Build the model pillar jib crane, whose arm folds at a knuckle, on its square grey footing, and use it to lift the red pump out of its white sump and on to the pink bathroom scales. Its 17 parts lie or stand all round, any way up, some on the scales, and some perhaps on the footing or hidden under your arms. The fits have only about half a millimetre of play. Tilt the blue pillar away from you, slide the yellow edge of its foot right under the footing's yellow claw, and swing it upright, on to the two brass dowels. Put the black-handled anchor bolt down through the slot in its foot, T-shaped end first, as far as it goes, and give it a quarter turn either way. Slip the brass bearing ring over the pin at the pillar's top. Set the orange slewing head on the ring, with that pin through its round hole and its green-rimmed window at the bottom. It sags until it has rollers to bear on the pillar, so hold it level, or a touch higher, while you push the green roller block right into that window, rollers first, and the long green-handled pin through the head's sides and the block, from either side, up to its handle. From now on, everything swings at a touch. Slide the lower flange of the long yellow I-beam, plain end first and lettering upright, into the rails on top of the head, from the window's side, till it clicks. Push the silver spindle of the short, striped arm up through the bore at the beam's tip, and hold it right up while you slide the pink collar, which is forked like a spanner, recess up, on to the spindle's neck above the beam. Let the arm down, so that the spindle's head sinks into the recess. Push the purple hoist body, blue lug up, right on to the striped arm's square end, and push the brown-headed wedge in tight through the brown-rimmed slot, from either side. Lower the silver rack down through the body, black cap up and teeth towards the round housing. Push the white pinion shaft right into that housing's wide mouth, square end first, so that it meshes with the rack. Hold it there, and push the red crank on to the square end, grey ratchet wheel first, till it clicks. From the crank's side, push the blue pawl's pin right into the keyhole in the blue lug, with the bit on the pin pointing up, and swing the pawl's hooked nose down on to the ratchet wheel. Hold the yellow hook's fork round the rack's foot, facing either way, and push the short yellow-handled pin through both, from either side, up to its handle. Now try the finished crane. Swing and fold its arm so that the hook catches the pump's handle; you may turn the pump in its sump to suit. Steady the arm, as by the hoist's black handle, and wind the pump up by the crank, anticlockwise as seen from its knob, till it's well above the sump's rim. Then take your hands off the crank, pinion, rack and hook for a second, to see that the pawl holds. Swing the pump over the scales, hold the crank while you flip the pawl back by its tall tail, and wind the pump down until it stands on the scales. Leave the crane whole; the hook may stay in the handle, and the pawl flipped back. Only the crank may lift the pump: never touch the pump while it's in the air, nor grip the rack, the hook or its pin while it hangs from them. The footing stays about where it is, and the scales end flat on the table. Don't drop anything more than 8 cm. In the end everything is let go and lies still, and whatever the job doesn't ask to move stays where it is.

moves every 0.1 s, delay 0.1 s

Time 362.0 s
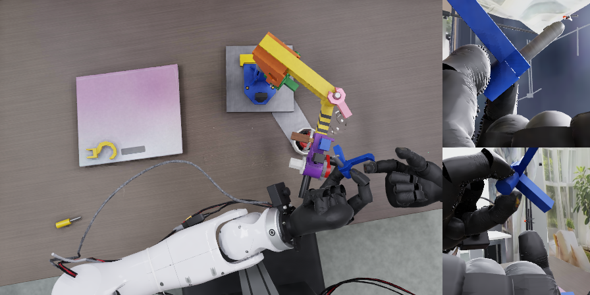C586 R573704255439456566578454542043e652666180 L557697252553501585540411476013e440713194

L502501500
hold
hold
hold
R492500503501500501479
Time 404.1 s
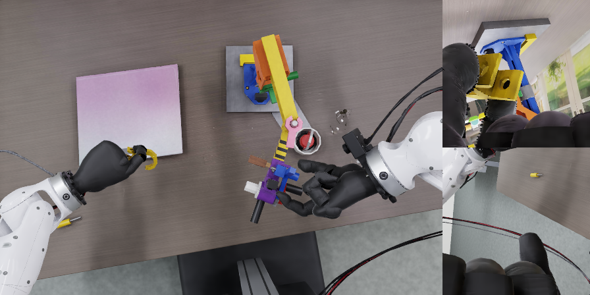C586 R530698249448580531558507581046e640667214 L455747262549586514554458573020e404682166

L528475499513514506490
L528475498513515505490
L528475498513515505490
L529476498513514506490
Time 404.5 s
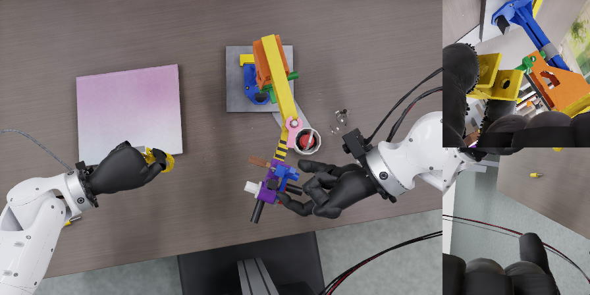C586 R530698249448580531558507581046e640667214 L467737260544587521573452549020e404680167

L529475498513514505490
L529475498513515505490
L529476499513515506490
L530475498513514505490
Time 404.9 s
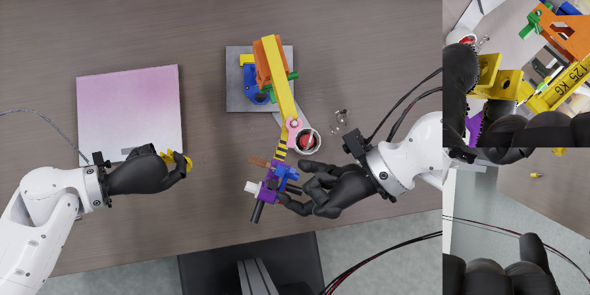C586 R530698249448580531558507581046e640667214 L478729259541587528585452524020e405679170

L530475497512514505490
L529476497512515506490
L529475498513515506490
L529475498513515505490
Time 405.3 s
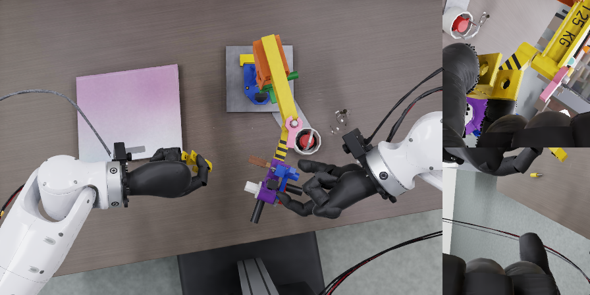C586 R530698249448580531558507581046e640667214 L489720258540585535591458498020e406678176

L529475497513515505490
L529476497513514506490
L529476497513514506490
L529476497512515506490
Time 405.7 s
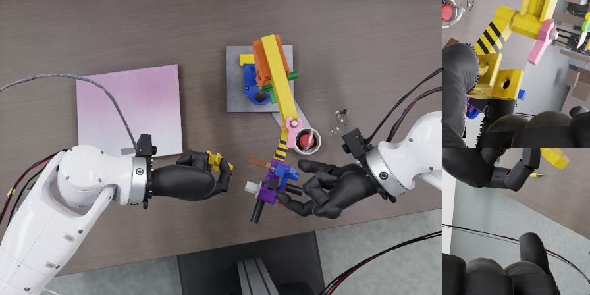C586 R530698249448580531558507581046e640667214 L499712257541582541591467475020e408677183

L528476497512515506490e510487525
L528476497513515506490e511485525
L526478497512514506490
L525480497511513505490
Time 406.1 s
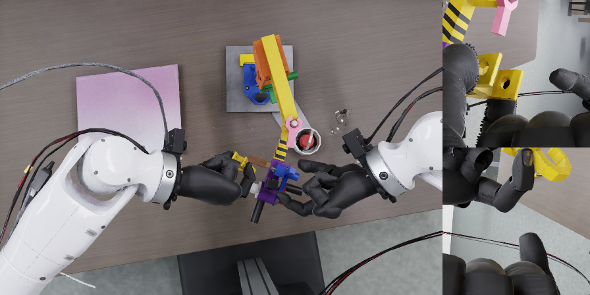C586 R530698249448580531558507581046e640667214 L510703256543578546586481452020e412673192

L514488499506507503490
L504496500
hold
hold
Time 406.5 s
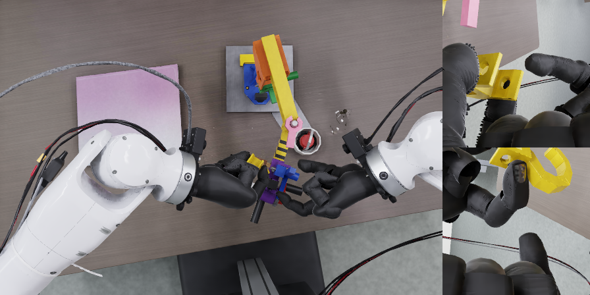C586 R530698249448580531558507581046e639667214 L515698255544576548582488443020e415671196

hold
R492507501501500500480
R486513501501500500480
R486514499500500500494
R488510501
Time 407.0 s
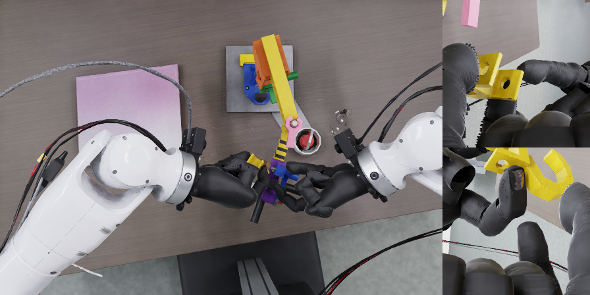C586 R527700250448579532559506581024e638667216 L515699255544576548582488443020e415671196

R489507503
R490506504
R492505503
R493504503
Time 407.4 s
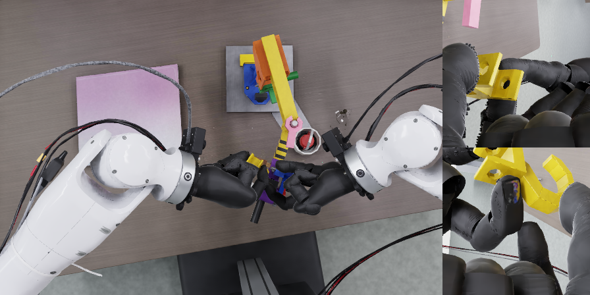C586 R523703251448579531559507581024e635668219 L515699255544576548582488444020e415671196

R494503503
R494502504
R493502505
R495501503
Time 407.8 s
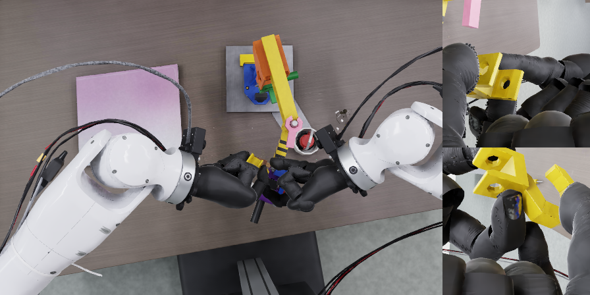C586 R520704252448579531558507581024e634669221 L515699255544576548582488444020e415671196

R498501501501500500491
R499501501501500500491
hold
hold
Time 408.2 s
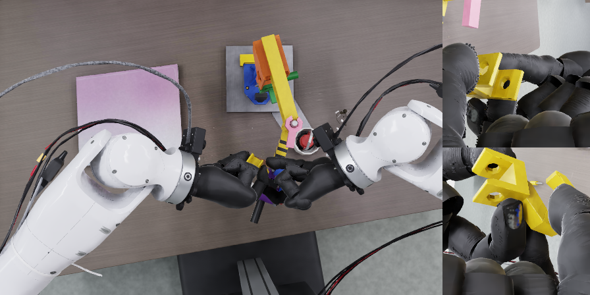C586 R520704252448579532558506581016e633669221 L515699255544576548582488444020e415671196

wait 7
R500500500500500500494
R500500500500500500494
hold
hold
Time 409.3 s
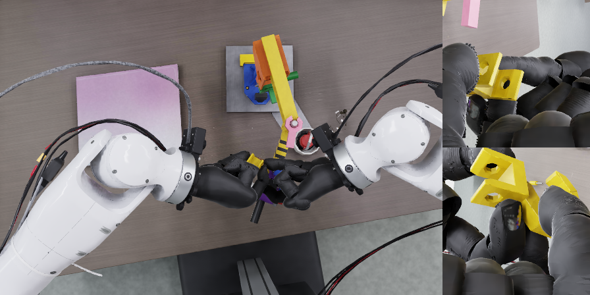C586 R519704252448579532558506581009e633669222 L515699255544576548582488443020e415671196

hold
hold
R501499500500500500493
R501500500500500500493
hold
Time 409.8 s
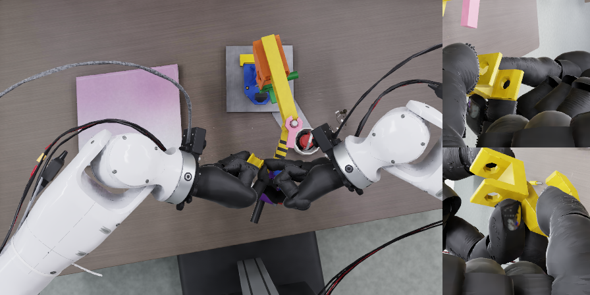C586 R519704252448579532558506581008e633669221 L515698255544576548582488443020e415671196

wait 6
L500500501500500500514
L500500501500500500508
L499500500500500500505
hold
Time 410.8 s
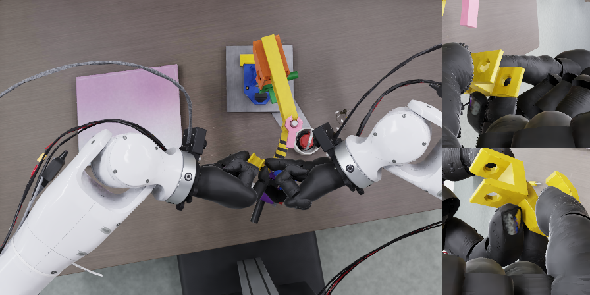C586 R520704253448579532559506581007e633669221 L515698255544576548581488443024e415671197

hold
hold
L500500501500500500512
L500501501500500500512
L500501500500500500506
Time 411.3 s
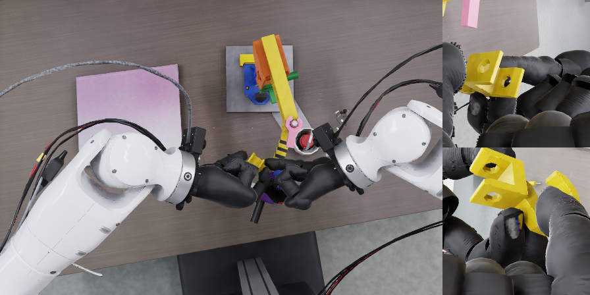C586 R520704253448579532559506581007e633669221 L515698255544576548582488443031e415671196

hold
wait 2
L498496496
L495491493
L491483490
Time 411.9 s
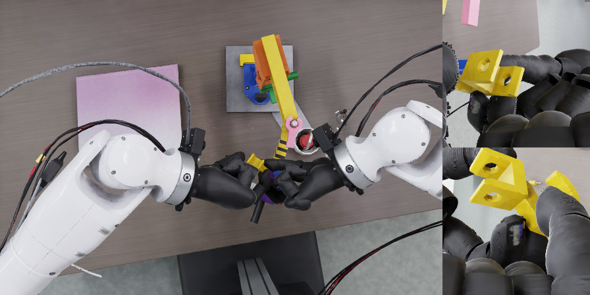C586 R519704252448579532558506581007e633669221 L514698254544576548582488443034e414670196

L489477489
L493483494
L498492499
L500496501
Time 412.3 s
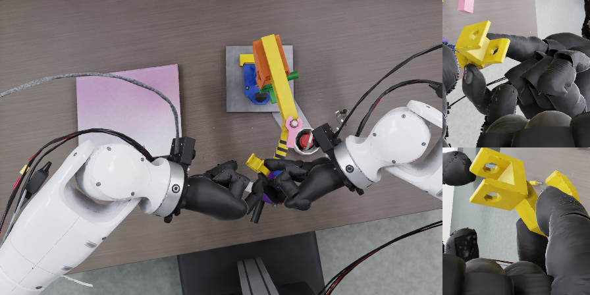C586 R519704252448579532558506581007e633669221 L511693251544576548582488443034e412668192

L500496501
L500496501
L500497501
hold
hold
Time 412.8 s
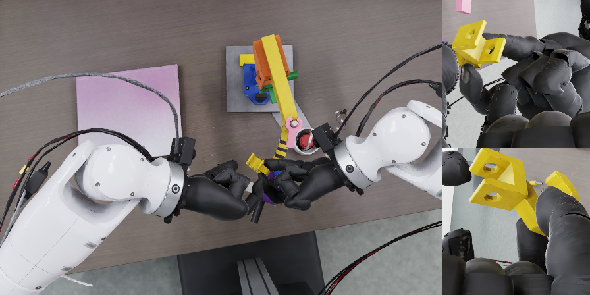C586 R519704252448579532558506581007e633669221 L511692251544576548581488443034e412668192

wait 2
R511501502 L491507498497495498505
R522502503 L483514496494491496505
R531506504502500500497 L480519494492490495506
R535509504 L481518493493491495500
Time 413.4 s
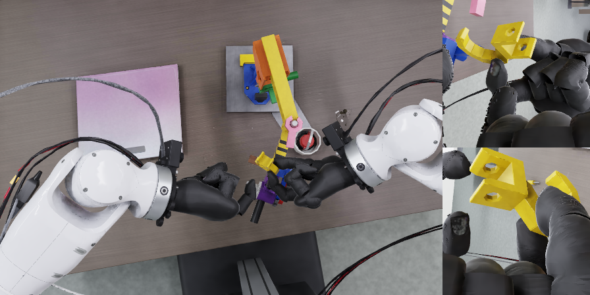C586 R525704253447579533558505581007e636669218 L507695250543577548585482451039e409670187

R536511502501500500497 L481518493493491496500
R535513503502499500497 L481518493493490496500
R535516502502499500497 L482518493493490496500
R535517502502499500497 L482518493493491496500
